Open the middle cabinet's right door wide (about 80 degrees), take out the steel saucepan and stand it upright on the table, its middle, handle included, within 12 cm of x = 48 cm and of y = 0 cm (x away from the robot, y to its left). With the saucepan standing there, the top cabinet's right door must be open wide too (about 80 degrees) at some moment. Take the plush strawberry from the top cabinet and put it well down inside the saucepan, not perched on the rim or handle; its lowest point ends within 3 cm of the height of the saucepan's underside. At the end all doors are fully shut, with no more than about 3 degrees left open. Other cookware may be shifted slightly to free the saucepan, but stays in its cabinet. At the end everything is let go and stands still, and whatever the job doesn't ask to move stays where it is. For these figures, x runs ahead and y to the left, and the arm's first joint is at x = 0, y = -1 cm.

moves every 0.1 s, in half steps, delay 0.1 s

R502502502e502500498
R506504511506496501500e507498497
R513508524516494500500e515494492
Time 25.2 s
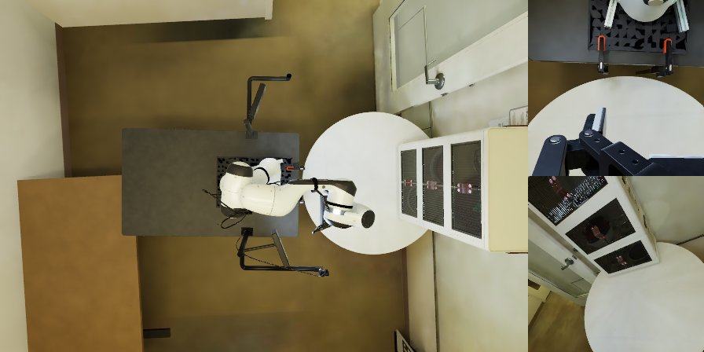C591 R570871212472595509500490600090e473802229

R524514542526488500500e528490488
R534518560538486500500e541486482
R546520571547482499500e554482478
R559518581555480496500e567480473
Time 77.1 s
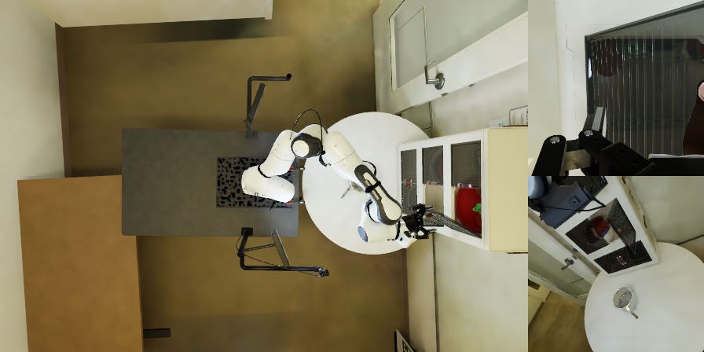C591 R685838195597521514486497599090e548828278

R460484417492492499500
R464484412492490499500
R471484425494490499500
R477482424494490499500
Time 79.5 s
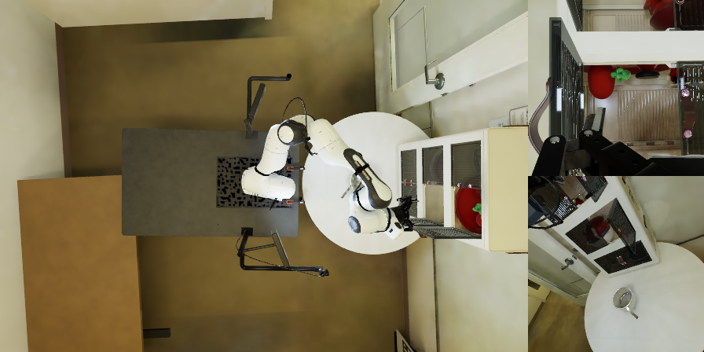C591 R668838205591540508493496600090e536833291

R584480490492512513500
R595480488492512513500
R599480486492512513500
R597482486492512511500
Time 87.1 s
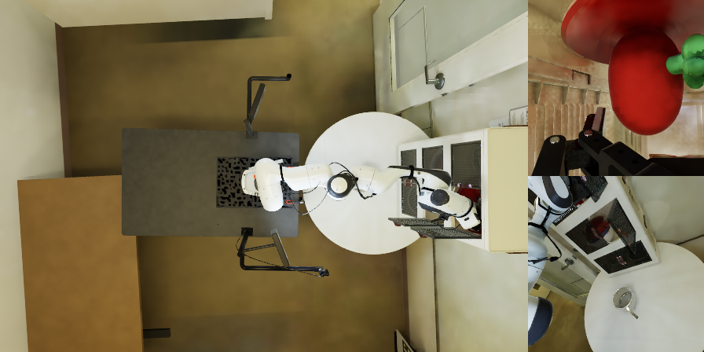C591 R749848194586541469535497594090e585861227

R499554478496502512500
R502560476494500511500
R502562474494500511500
R502566472492498511500
R504566472492498511500
R504566474492496511500e502518476
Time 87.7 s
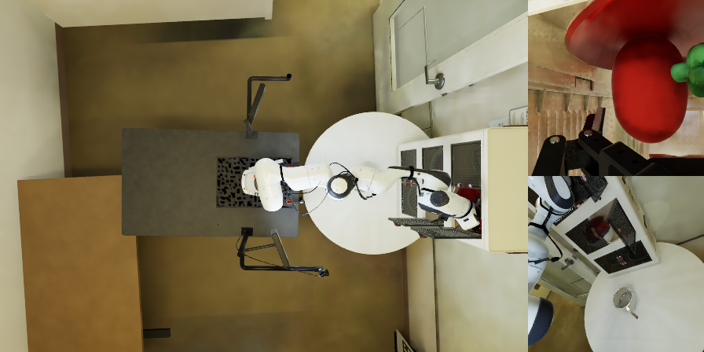C591 R749850193585542469535497594090e585862227

R504558476493498509500
R503552480493498509500
R503544482493498509500
R502542484493498509500
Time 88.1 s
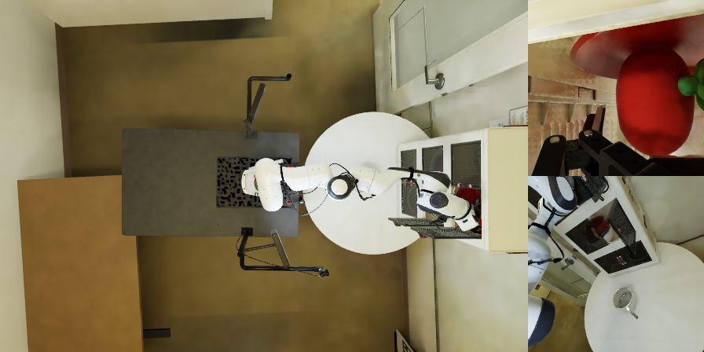C591 R749853192585543470534498594090e585862226

R501542482493500507500e500512486
R501540482495500507500e501512490
R500540484495500507500e501512492
R500540484495500507500
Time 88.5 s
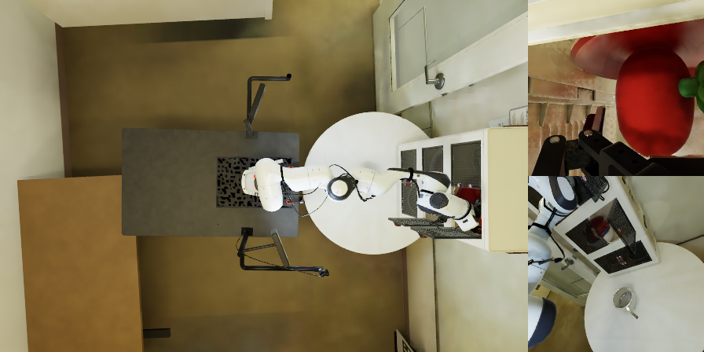C591 R750853192585543470534499594090e585862225

R500540484495500507467
R500540484495500507467
R500540484495500507470
R500540484495500507480
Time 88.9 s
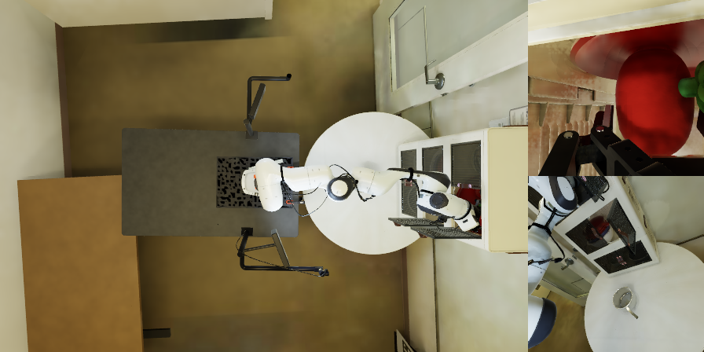C591 R750853192585543470533499594072e585862225

R498536484495500507490
R500534486495502507500
R500530488497502506500e501508494
R499524492e501506496
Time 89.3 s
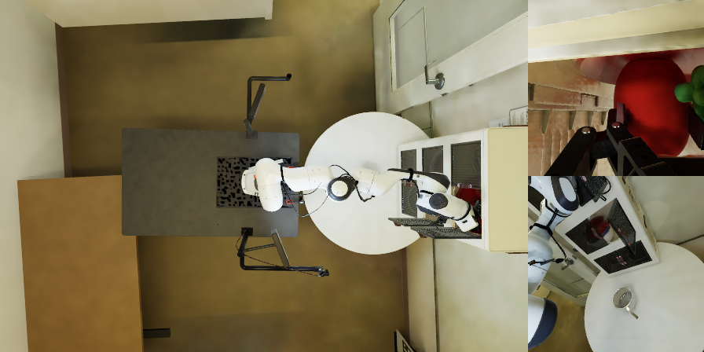C591 R750855191585543470533501594057e585863225

R499522494
R498520498
R498516498
R498516498e500502500
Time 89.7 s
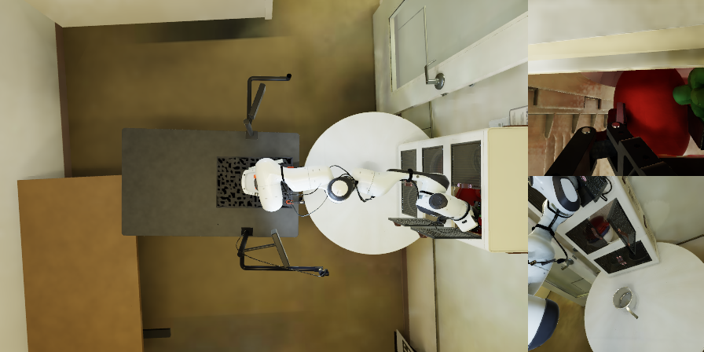C591 R750856190585543469533502594057e585864225

R498516498
R489512504
R478510509
R469508516
R462504523504500501500
R460500522
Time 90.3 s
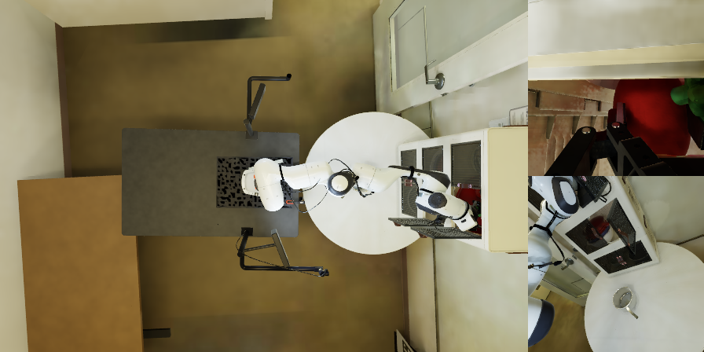C591 R748857191584544469533504594057e585864233

R459496516
R462494509
R471492504
R473490504505500497500
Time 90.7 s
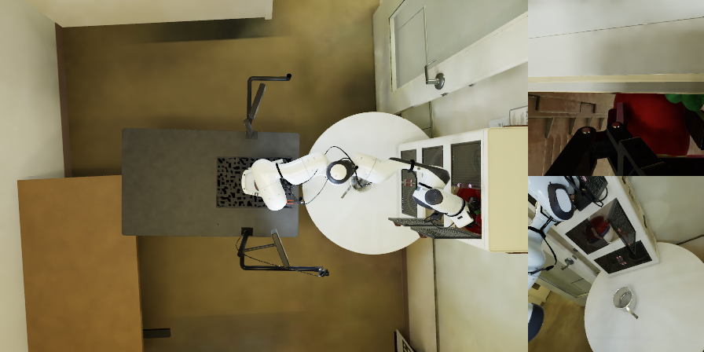C591 R745858194584544468533504594057e584865245

R475488506505498497500e485478546
R474486510505498497500e483476548
R474486514507498497500
R476486511504498499533
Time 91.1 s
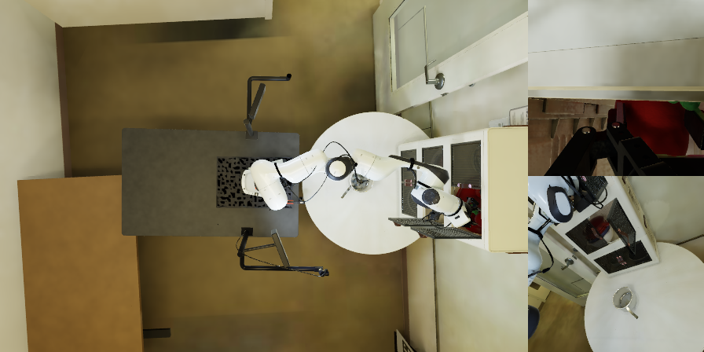C591 R743858195584544469533503594057e583864250

R481486507504498499533
R486488502502500498530
R488488500502500498520
R488486500502500498512
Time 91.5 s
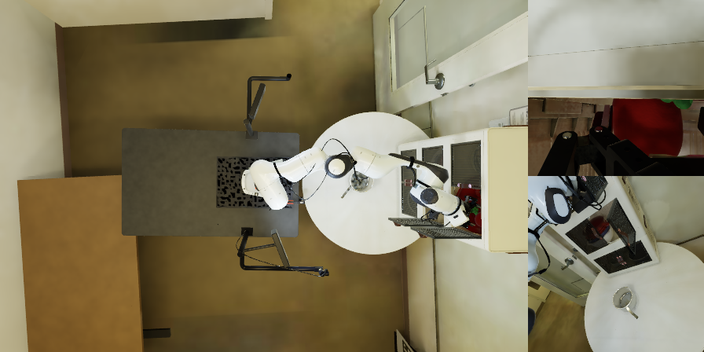C591 R741858196585544470533502594083e582863252

R490486501
R490486502
R490486502
R490486502
R490486502
R490486502
R490486502
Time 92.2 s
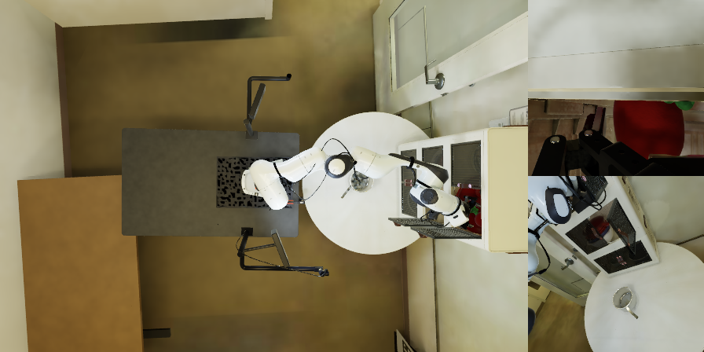C591 R741858195584544469533502594090e582863253

R492486503
R493490503
R496494501
hold
